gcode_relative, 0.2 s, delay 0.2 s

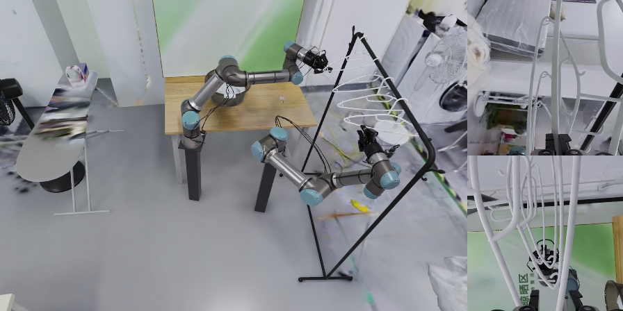R -262 -643 581, 96 29 3, 1 7 -100, 30. L 195 -506 602, -58 -82 -3, 4 -7 100, 7. Camera -1387 -127 1539, 65 5 -76, 16 -98 7

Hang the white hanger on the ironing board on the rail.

T1 G91 G1 X0.0 Y0.0 Z0.0 A0.0 B0.0 C0.0 S29.9
T2 G91 G1 X1.3 Y-5.4 Z-4.4 A0.0 B0.0 C0.0 S0.1
